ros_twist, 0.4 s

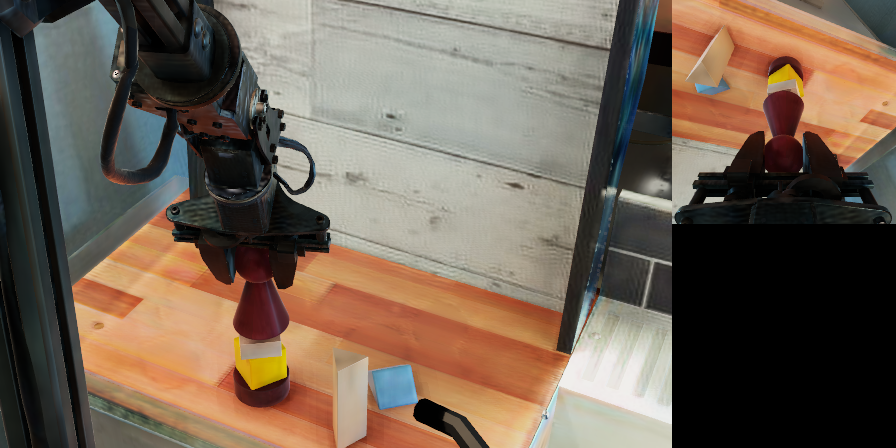R 284 120 120, 35 15 -93, -38 92 0, 30. Camera -142 -185 513, 71 41 -57, 50 -87 0

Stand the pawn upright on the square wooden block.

twist: {linear: {x: -0.001, y: 0.004, z: -0.004}, angular: {x: 0.00, y: 0.00, z: 0.00}}
gripper: {position: 0.000}
